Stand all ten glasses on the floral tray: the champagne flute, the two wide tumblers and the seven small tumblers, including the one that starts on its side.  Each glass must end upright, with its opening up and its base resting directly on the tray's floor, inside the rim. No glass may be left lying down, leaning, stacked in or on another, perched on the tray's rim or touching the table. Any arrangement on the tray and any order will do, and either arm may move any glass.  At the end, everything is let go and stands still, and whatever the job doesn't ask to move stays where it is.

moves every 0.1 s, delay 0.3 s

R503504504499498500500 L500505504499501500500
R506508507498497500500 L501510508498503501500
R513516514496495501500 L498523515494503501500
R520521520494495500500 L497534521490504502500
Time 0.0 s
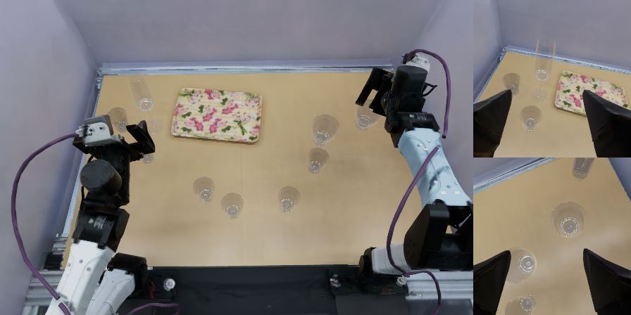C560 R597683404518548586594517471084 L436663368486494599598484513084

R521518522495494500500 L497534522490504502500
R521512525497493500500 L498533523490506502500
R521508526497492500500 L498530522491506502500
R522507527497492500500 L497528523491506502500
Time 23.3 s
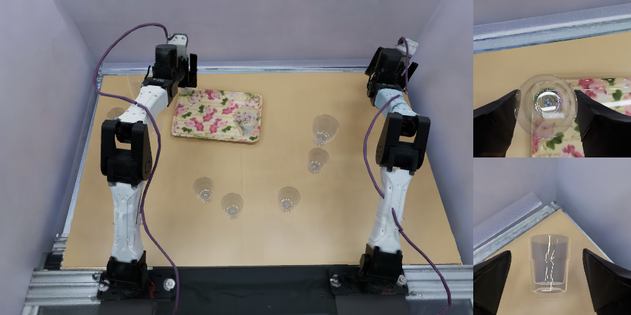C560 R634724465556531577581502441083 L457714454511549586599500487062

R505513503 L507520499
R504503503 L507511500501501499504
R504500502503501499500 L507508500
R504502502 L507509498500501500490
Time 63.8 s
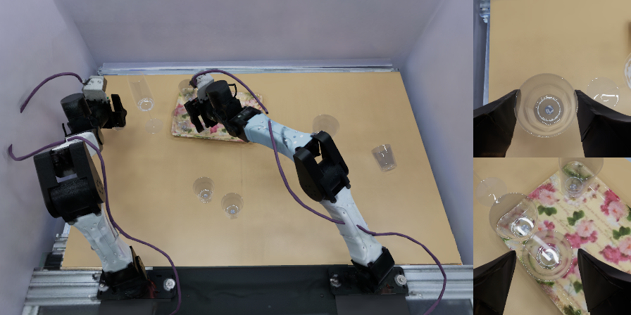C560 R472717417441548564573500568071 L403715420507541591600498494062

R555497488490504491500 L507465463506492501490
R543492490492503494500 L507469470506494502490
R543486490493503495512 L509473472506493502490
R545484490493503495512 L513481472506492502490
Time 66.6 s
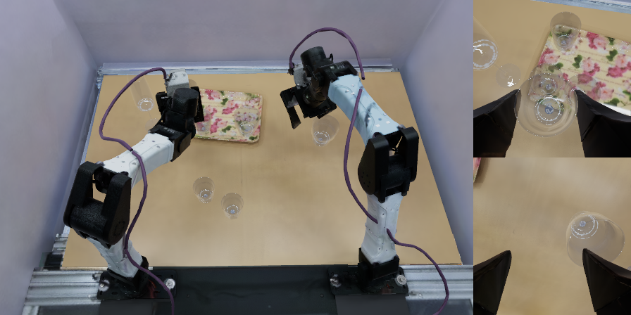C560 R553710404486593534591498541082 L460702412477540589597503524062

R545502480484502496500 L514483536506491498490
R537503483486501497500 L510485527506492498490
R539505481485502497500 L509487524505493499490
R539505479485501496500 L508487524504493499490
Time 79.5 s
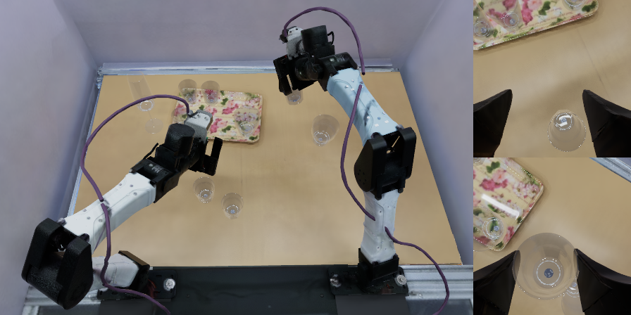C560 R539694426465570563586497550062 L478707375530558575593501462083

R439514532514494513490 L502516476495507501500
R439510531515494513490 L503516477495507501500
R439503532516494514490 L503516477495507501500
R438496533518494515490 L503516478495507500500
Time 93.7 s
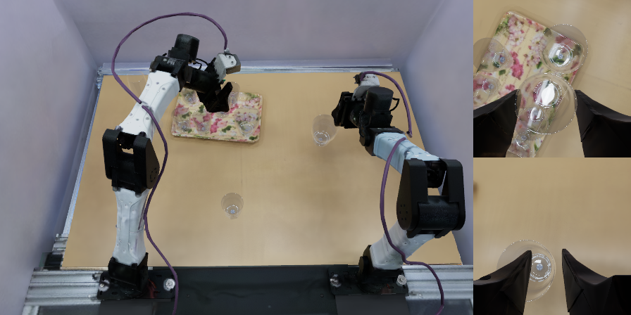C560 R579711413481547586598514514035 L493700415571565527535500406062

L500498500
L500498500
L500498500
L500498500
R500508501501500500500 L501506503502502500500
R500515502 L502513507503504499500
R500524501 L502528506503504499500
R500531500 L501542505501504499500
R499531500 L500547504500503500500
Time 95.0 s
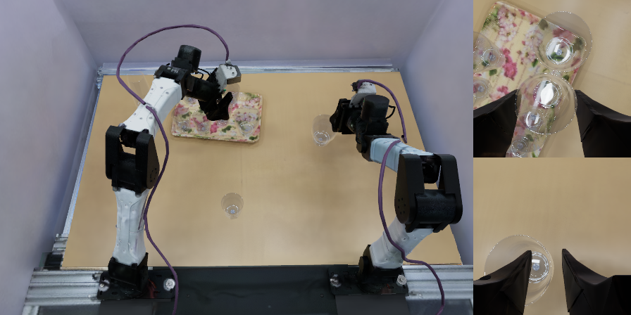C560 R579718413481546587598514514035 L493709415571566524533499405062

R500511500498500500500 L501533505
R500510499 L500532503
R500511499 L500528502498501499500
R499510499 L500522503
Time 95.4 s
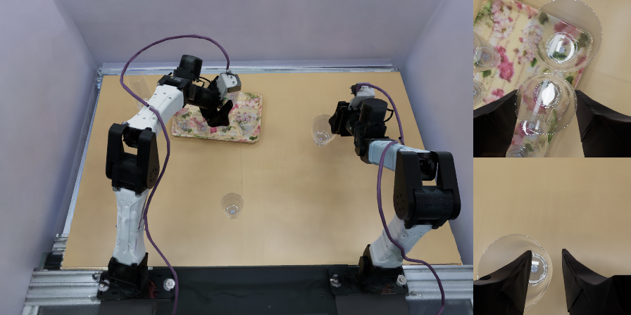C560 R579720413481545587598514514035 L493718415571566525532501405062

R499510499 L500519502
R499510499 L499517502
R500508499 L499515502
R500505499499500500465 L499515501
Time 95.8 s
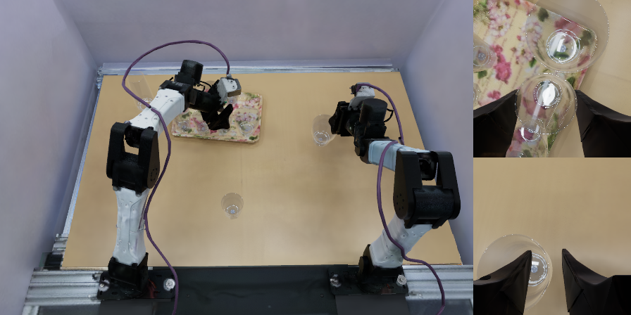C560 R579721413481545587598514514035 L493722415571565525532501405062

R500502500499500500465 L499516501
R500500500500500500477 L499514501
R501502499499500499491 L499510500
R502503498498501499491 L500503499
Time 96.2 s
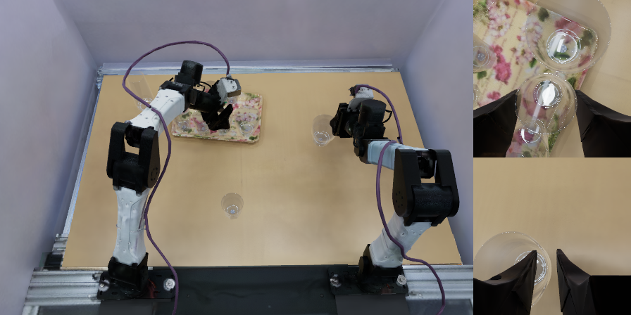C560 R578723413480546586598515514016 L493723416572565524531501405062

R501504497498501499491
R502499496497501499491 L501501498499500500514
R502493494495501499491 L500501496499500501510
R499479496496500499491 L500497495498500501508
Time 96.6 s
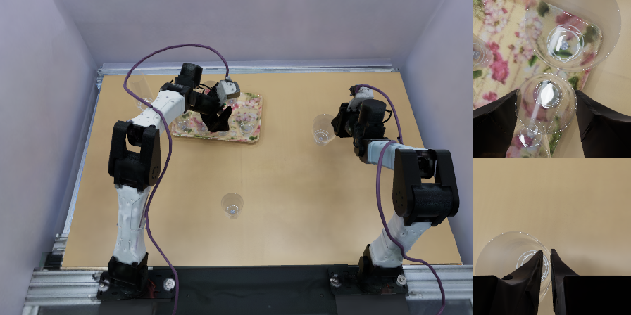C560 R578723413480546586598516514010 L493726416572565523531500405062

R495465499497500499491 L499493494
R492451502 L499489493497500501500
R475440515504498499491 L501467497499499501500
R461437525505496500491 L505445501501499500500
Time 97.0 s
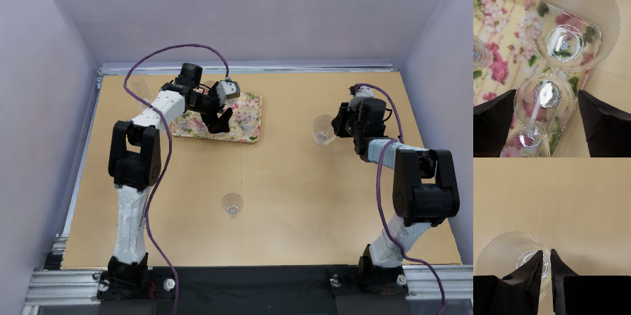C560 R578723412480550584598516513010 L493726416572565523531500405072

R454448527504496500491 L506439494503497499500
R455463525502497501491 L506446479503495500500
R463482521499499501491 L503460463499493500500
R468493519497500500491 L504468456499491501500
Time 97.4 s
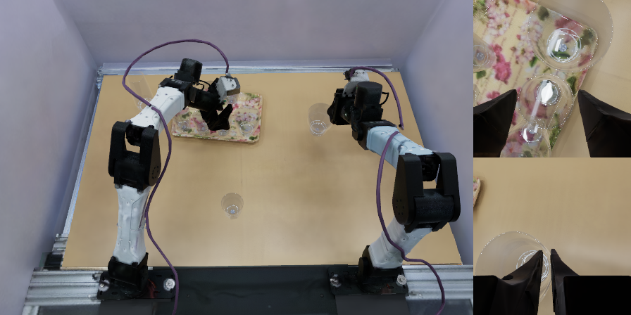C560 R570709417477548585597514518010 L493720417572565524531500405072

R468489520498500500491 L506473458502489501500
R467481522500499500491 L505480459502488501500
R467476522502499501491 L504485461503487501512
R468476521502499501491 L503486464503486500512
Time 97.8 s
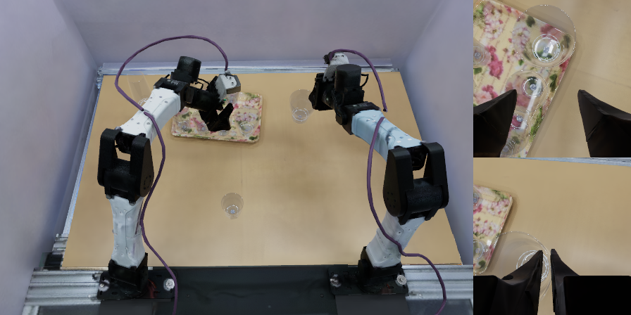C560 R556704424473549583596515523010 L494712406572565525533498406072

R470479520501499501491 L502487465504486500510
R471481519 L503486465504485500500
R471482518501499501491 L503486465504485500500
R473483516 L503488466504484500500
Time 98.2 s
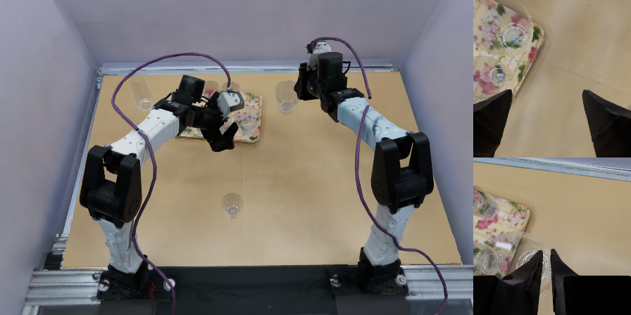C560 R545700430470549582595514527010 L496712391570566528540497408083

R473482516501499501491 L501489465503484500500
R474481517 L500490466503483500500
R475480516501500501491 L500491467503483500500
R478484514501500501491 L500492466504484499500
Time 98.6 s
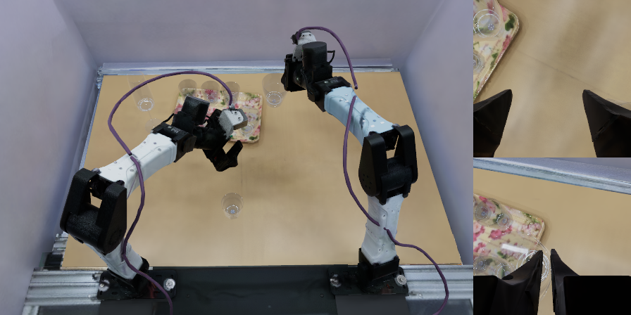C560 R535698436467549581594515530010 L497711376567566533546497411083

R480487512 L501493465504484499500
R482490510501500501491 L500493467504484499500
R485490510 L501494473504485498500
R487489508 L500496480503486498500
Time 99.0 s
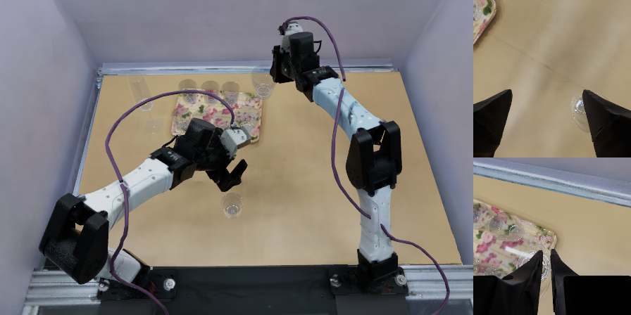C560 R528695441465548580594515532010 L499711364565566538552498415083

R490487507503501501491 L499499486503488498500
R492486506503501502491 L499499490503489499500
R493486505503501502491 L499497493503490498500
R494485506504501502491 L499494496504491498500
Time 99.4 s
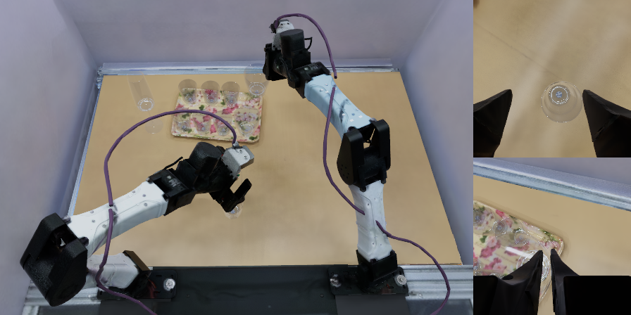C560 R522696444464549579593515533010 L500712350562566542557498418083

R495487505503501502491 L498495500504491498500
R496489503503501501491 L498498502504492498500
R496490504503501502491 L498500503503492499500
R496491503503501502491 L498501504503493499500
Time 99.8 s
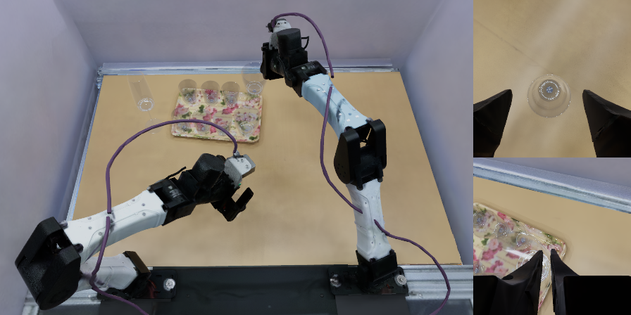C560 R520697445463549579593515534010 L501714345561566543559498419083

R496492503503501502491 L499499504503493498500
R497491503503501502491 L499498505503494498500
R497491503503501502491 L499496505503494498500
R497491504503501502491 L500494505503494498500
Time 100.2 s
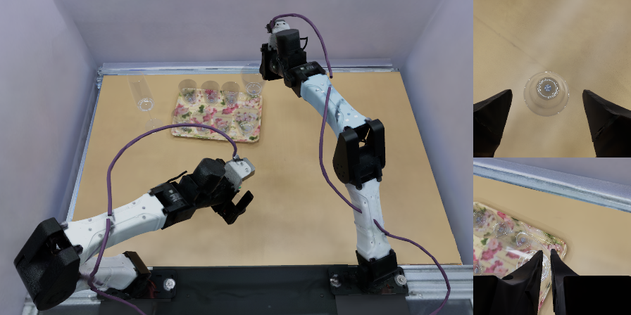C560 R520697445463549579593515534010 L501716344560567544561499420083

R497491504503501502491 L500494505503494498500
R497491504503501502491 L499494505503494499500
R497489503503501502491 L499494505503495499500
R498488503504501501491 L499495505503495499500
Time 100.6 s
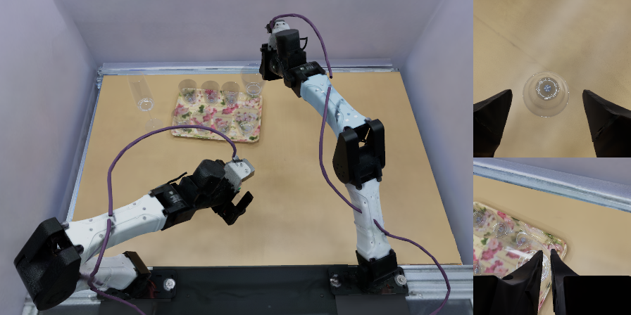C560 R520698445463549579593515534010 L501717344560566545561498421083

R499489503503501501491 L499495504502496499500
R500490503503501501491 L499496503
R500491502 L499498501
R501493501
